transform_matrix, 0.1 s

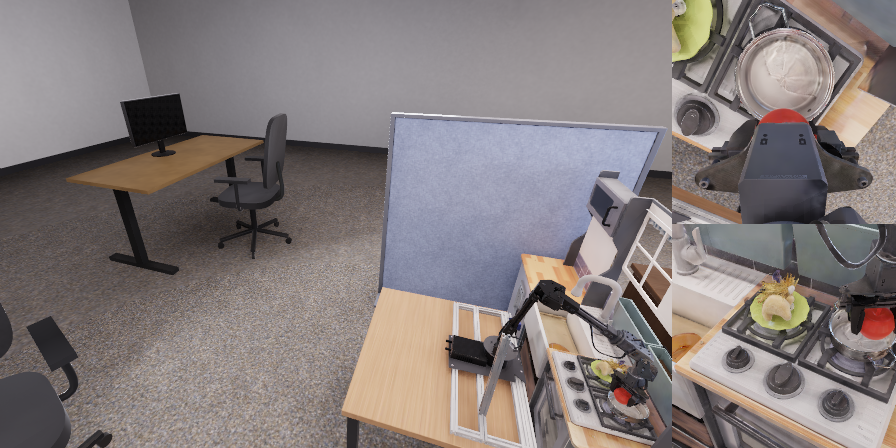R 324 -94 96, 3 0 -100, 54 -84 1, 44. Camera -249 -997 997, -31 84 -46, 94 34 0
matrix: 0.840 0.542 0.030 0.324 0.543 -0.840 0.002 -0.094 0.027 0.015 -1.000 0.096; gripper: 0.044

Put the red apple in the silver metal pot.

matrix: 0.848 0.529 0.030 0.347 0.529 -0.848 0.007 -0.082 0.029 0.010 -1.000 0.090; gripper: 0.000
